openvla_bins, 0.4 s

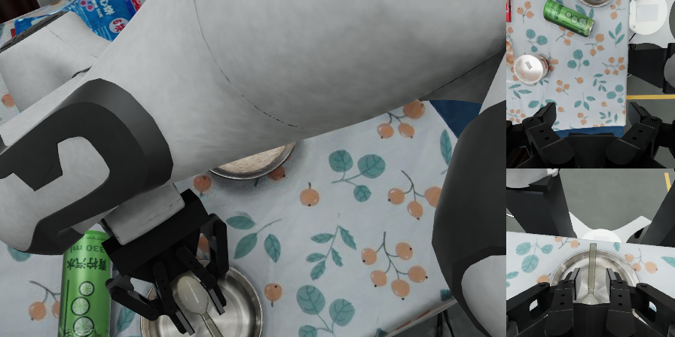R -58 147 713, 37 79 49, -82 52 -22, 30. L -305 148 461, 0 42 91, 44 82 -38, 85. Camera 782, 1 -38 -92

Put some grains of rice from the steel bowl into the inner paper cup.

134 94 135 152 91 93 91 128 128 128 128 128 128 255
